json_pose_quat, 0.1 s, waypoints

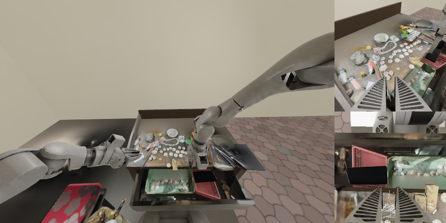R 368 -128 36, 0 0 -100, 0 100 0, 32. L 383 203 155, 49 -51 -71, -73 -69 0, 19. Base. Camera 49 31 662, 84 0 -55, -1 -100 -2
{"right": {"position": [0.368, -0.128, 0.036], "rotation": [0.002, 0.001, -1.000, 0.000], "gripper": 0.032}, "left": {"position": [0.383, 0.203, 0.155], "rotation": [0.150, 0.848, -0.366, 0.353], "gripper": 0.019}, "base": [0.000, 0.000, 0.000]}

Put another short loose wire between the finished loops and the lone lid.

{"right": {"position": [0.368, -0.128, 0.028], "rotation": [-0.002, -0.003, -1.000, 0.001], "gripper": 0.006}, "left": {"rotation": [0.151, 0.849, -0.366, 0.349], "gripper": 0.020}, "base": [0.000, 0.000, -0.001]}
